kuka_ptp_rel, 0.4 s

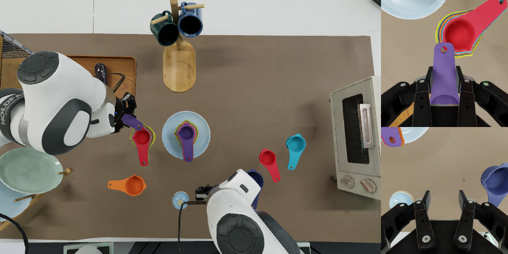R joints 27 -10 16 -139 -1 129 44, 336 -92 109, 3 -3 -100, 2 -100 3, 54. L joints 5 14 -29 -108 -3 118 105, 558 198 114, -11 -12 -99, -83 56 2, 36. Camera 461 -5 753, 11 0 -99, 0 -100 0

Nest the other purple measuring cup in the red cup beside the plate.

R: PTP_REL {A1 0.03, A2 -6.66, A3 -2.89, A4 -6.60, A5 1.50, A6 -0.65, A7 -3.50}
R: GRIP(53.3)
L: PTP_REL {A1 -0.09, A2 -2.91, A3 -2.11, A4 -2.84, A5 -0.03, A6 -3.10, A7 14.22}
L: GRIP(0.0)
